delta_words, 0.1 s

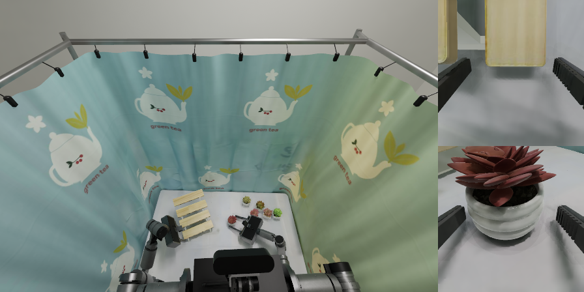R 102 1231 490, -78 38 49, 53 0 85, 78. L -225 1202 396, 34 93 15, 39 0 -92, 72. Camera 1250, 0 72 70, 100 0 0

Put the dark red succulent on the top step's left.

R left 2 away 1 ccw 1 close 1 L right 1 down 1 tipaway 0 close 1
